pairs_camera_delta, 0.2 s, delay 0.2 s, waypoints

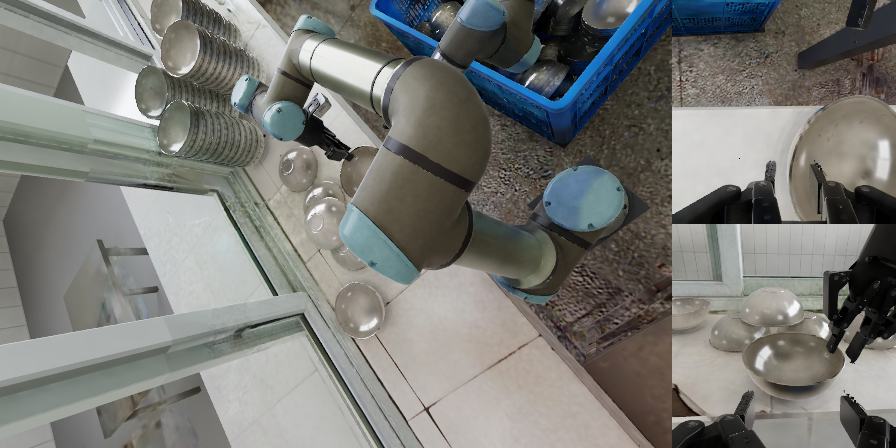R 143 -206 880, -42 57 71, -49 -80 35, 71. L 28 -186 973, 71 28 65, 32 69 -65, 30. Camera 879, -56 -4 -83

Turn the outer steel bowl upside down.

R: position x=-9 y=+82 z=-14 rotation rx=+12.7 ry=-2.6 rz=-2.1 grip=-30 | L: position x=-43 y=-63 z=-26 rotation rx=-0.1 ry=+0.1 rz=-0.2 grip=-1
